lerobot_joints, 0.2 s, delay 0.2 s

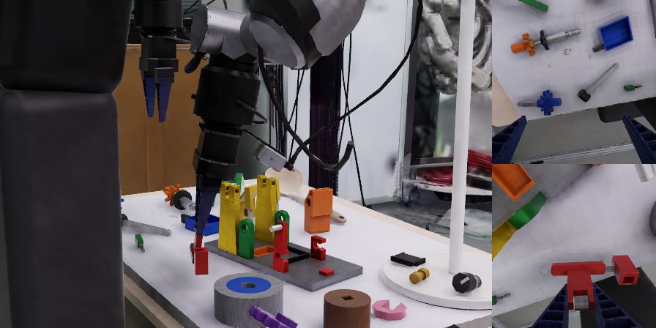R joints -50 -19 74 -96 -53 85 15, 161 12 76, -15 2 -99, -34 -94 4, 26. L joints -4 75 -14 -129 68 85 57, 219 323 201, -1 -4 -100, -17 -98 4, 103. Camera -261 -909 385, 47 86 -21, 88 -48 0
{"right_j1.pos": -50.3, "right_j2.pos": -18.7, "right_j3.pos": 74.2, "right_j4.pos": -95.8, "right_j5.pos": -52.9, "right_j6.pos": 84.7, "right_j7.pos": 15.1, "right_grip.pos": 25, "left_j1.pos": -4.4, "left_j2.pos": 75.2, "left_j3.pos": -14.3, "left_j4.pos": -129.1, "left_j5.pos": 68.2, "left_j6.pos": 85.1, "left_j7.pos": 57.1, "left_grip.pos": 100}

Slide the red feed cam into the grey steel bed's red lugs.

{"right_j1.pos": -49.1, "right_j2.pos": -33.1, "right_j3.pos": 64.9, "right_j4.pos": -117.5, "right_j5.pos": -56.2, "right_j6.pos": 94.1, "right_j7.pos": 32.6, "right_grip.pos": 0, "left_j1.pos": -4.4, "left_j2.pos": 75.2, "left_j3.pos": -14.3, "left_j4.pos": -129.1, "left_j5.pos": 68.2, "left_j6.pos": 85.1, "left_j7.pos": 57.1, "left_grip.pos": 100}
